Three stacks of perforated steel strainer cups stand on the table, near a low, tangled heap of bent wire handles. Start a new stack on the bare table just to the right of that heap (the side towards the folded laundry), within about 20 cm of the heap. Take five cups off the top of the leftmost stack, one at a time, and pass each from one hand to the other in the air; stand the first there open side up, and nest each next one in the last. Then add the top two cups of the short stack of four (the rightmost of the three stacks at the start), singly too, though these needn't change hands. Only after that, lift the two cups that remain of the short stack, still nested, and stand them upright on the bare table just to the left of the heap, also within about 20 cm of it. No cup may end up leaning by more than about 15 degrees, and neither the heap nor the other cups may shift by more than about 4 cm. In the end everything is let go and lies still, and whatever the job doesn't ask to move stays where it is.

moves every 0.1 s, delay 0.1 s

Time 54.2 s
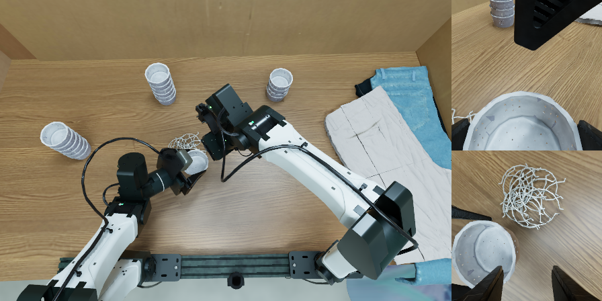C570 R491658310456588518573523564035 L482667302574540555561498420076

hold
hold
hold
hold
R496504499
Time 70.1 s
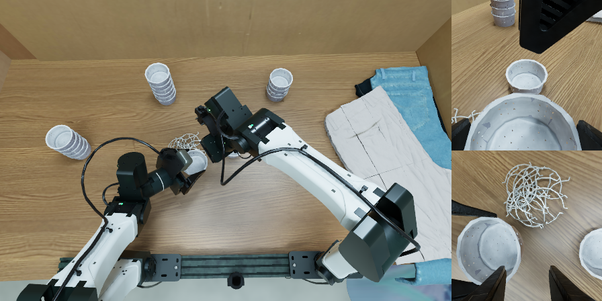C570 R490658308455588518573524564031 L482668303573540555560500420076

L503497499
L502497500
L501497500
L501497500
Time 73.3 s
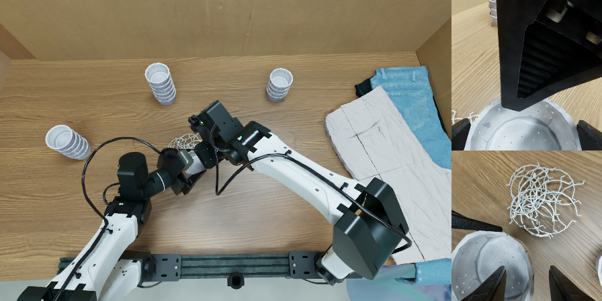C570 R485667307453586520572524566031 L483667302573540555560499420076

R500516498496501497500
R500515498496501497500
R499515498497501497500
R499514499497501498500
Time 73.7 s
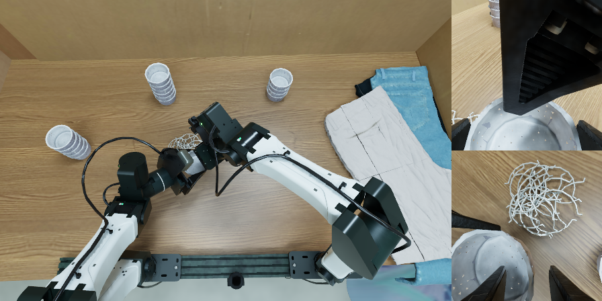C570 R485668307454587520572524565031 L483667302573540555560499420076

R500511499497501498500
R500505500
hold
hold
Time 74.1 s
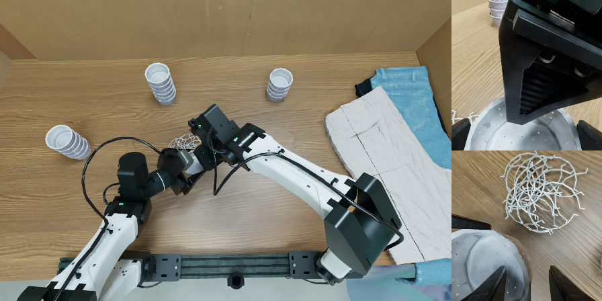C570 R485671307456588518573524564031 L483667302573540555560499420076

hold
hold
R499498501
R499498501
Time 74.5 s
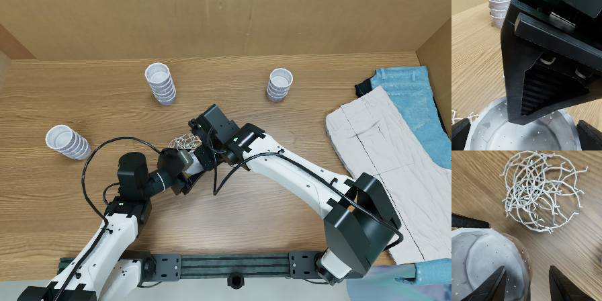C570 R485671306456588518573524564031 L483667302573540555560499420076

R499498501
R499498501
R499498501
R499498501
R499498501
R499498501
R499498501
R499498501
R499498501
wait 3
R500500500500500500468
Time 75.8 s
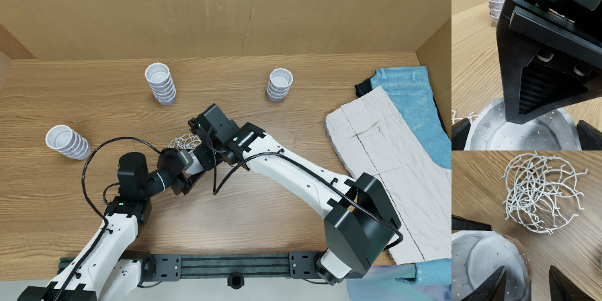C570 R485671307456588518573524564031 L483667302573540555560499420076

R500500500500500500468
R500500500500500500490
R501501500501500500495
R501501500501500500495
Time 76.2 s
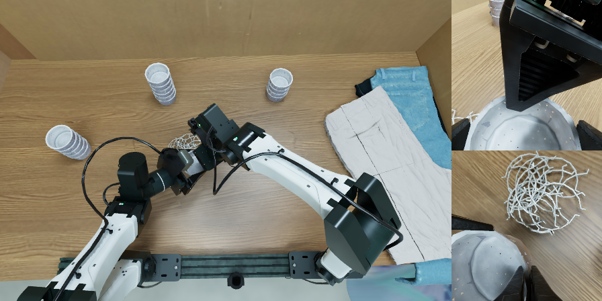C570 R485670306455588518573524564006 L483667302573540555560499420076

R501501500500500500495
L500500500500500499516
L500500500501500499516
R507501505 L492500496500500500512
R514501510 L483502490
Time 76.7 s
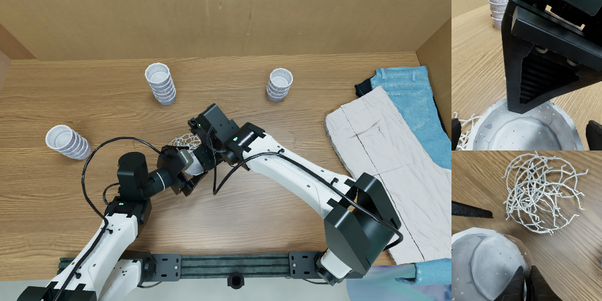C570 R485670307456588518573524564006 L483667302574540555560500420090

R523500516500498500495 L471499489500499500500
R532500523 L464496490502499500500
R538498527501494501495 L456494492504492500500
R539496529502491502495 L451490496506485501500
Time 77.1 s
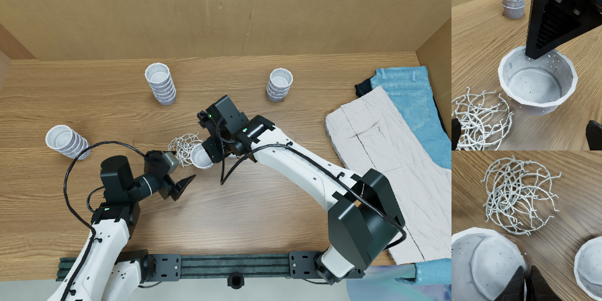C570 R494671315457588520575522563006 L470667300569542559567495426090

R537495529502488503495 L448489498506478501500
R533494529502487503495 L448496498501474500500
R526499527503487504495 L448503498498471499500
R522506524503487504495 L446509499494467497500
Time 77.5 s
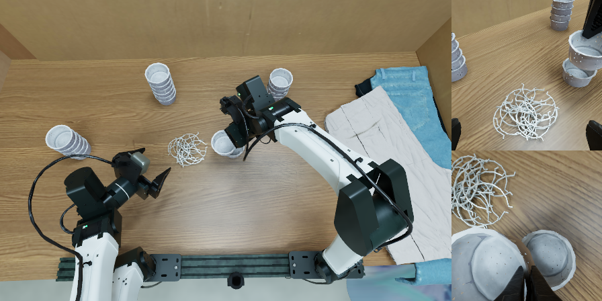C570 R508670325457588519571520567005 L451659302549536580584505446090

R514515514502489504495 L444511500494465496500
R506520508501491504495 L441510502494463495500
R499520502500494504495 L439511503494462495500
R500524495497495503495 L437511502494461495500
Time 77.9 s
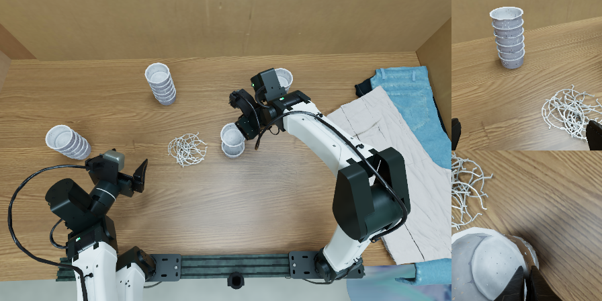C570 R511675331454586521566518573005 L432656304515535592598504482090

R502524491495497502495 L435511502495460495500
R503521491495498502495 L433511502495459495500
R503514492496498502495 L431509503495458495500
R503510493496498502495 L429505504496457496500
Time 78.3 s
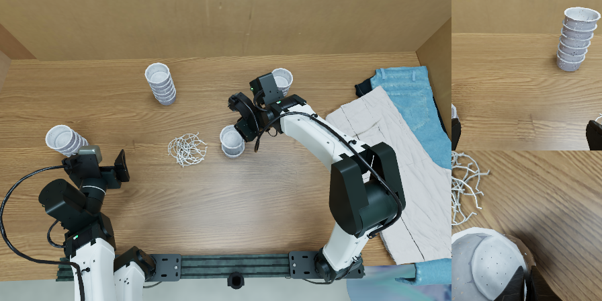C570 R511679331453586520565518574005 L416658306487538592599501514090

R503509493496498502495 L429500506498459498500
R503509493496499502495 L430501505499460498500
R503509493496499502495 L440505506499469498500
R503509493496499502495 L448506506498476499500
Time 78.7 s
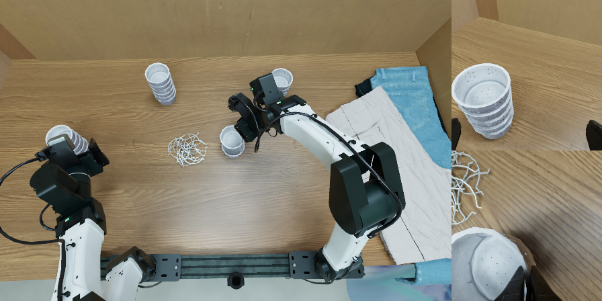C570 R511679330453586519564519574005 L396656310455539581588500548090

R502507494497499501495 L459508506498485499500
R500504496 L466508507499490500500
R499501498 L475509505499493500500
L482509503498495499500
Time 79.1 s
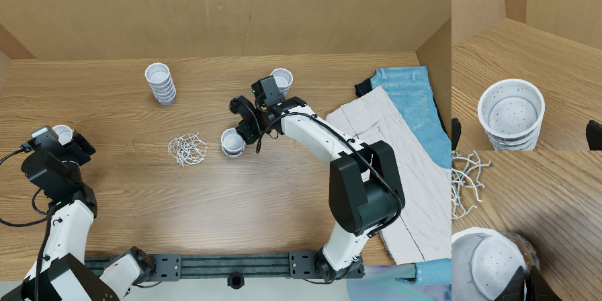C570 R512681329452586517564521574005 L387658314448539576583500556090

L488508499498496499500
L490505498499496500500
L492506497499496500500
L492506497499496500500
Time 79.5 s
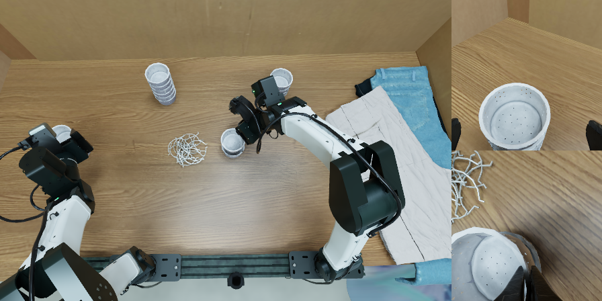C570 R512681329452586516563521574005 L386658315448539576582500557090

L493507496499496499500
L493507496498497499500
L494506496499497499500
L496503497
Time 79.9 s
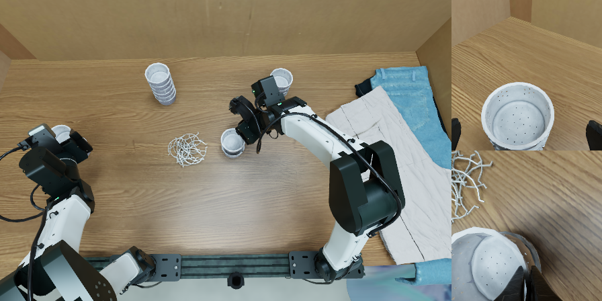C570 R512681329452586516563521574005 L384659315446540574581501558090

L498502499
hold
hold
hold
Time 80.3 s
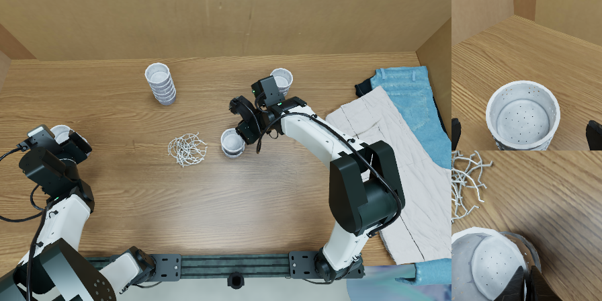C570 R512681329452586516563521574005 L384660314446540574581500559090

hold
R501502499 L497504503
R501503497499500500495 L494509507
R501504498 L492513510
R501504499499500500495 L492513512
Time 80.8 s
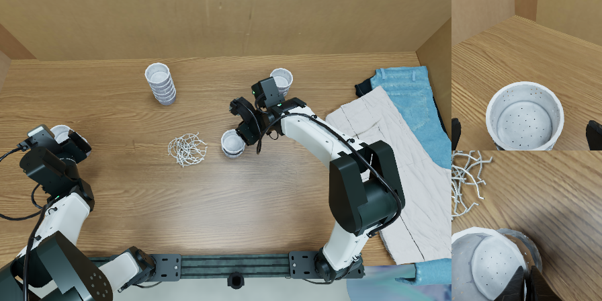C570 R512682328452586515564522574005 L382662316445540573580500560090

R501507499498500499495 L492510512
R501509499 L492509511
R501509499497500499495 L494508510
R501508499 L495507510
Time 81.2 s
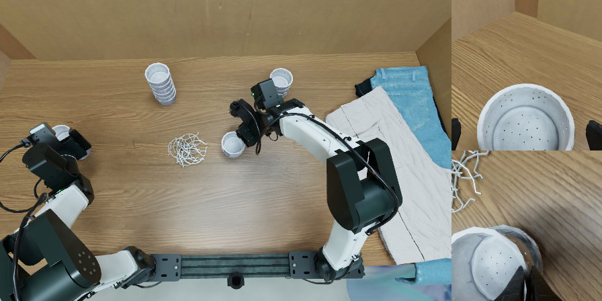C570 R512685327453587513564523573005 L379666319445540573580500560090

R500505500 L496506509
R500503500499500500495 L496505508
L498503506
L498502505
